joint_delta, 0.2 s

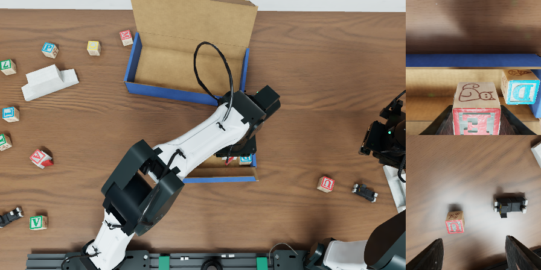R joints -26 92 73 -72 -1 -1, 247 -372 154, 0 0 -100, -44 -90 0, 49. L joints -49 122 97 -65 -1 -48, 278 -48 77, -1 0 -100, 2 -100 0, 35. Camera 40 41 903, 32 -2 -95, 0 -100 2

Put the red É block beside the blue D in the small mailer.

R500500500500500500501 L506499482520500499489
